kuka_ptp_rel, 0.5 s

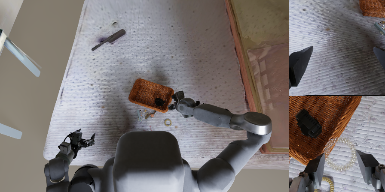R joints 13 40 -78 97 111 -25 36, 524 -178 105, 40 13 -91, 29 -96 -1, 51. L joints 115 -75 -72 -135 -20 31 38, 290 340 252, 77 -21 -60, -25 -97 1, 88. Camera -34 6 1380, 44 1 -90, 2 -100 0

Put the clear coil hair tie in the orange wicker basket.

R: PTP_REL {A1 2.67, A2 8.53, A3 -1.40, A4 -7.23, A5 2.46, A6 -1.83, A7 -1.96}
R: GRIP(9.8)
